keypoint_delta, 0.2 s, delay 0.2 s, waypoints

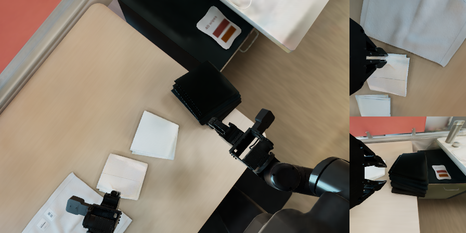R 150 1004 24, -46 79 40, 60 61 -53, 40. L -216 1111 -241, 5 98 21, 27 -21 94, 9. Camera 1137, 1 100 5, 100 -1 0

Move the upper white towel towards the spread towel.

R511497524515494521510501508 L500501504503500507496504481
